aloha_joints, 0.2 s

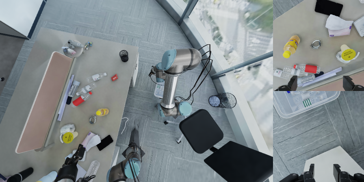R joints 49 -42 131 -184 -80 -48, 456 -468 -181, 19 7 -98, -13 99 4, 41. L joints 73 -126 111 -102 -81 -16, 373 370 430, 48 1 -88, -3 100 0, 87. Camera 304 -52 994, 10 -11 -99, -72 -69 0
[1.270, -2.202, 1.940, -1.782, -1.419, -0.288, 1.00, 0.847, -0.742, 2.283, -3.212, -1.396, -0.834, 0.46]

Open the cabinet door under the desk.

[1.270, -2.202, 1.940, -1.782, -1.419, -0.288, 1.00, 0.954, -0.848, 2.198, -3.037, -1.375, -0.899, 0.45]
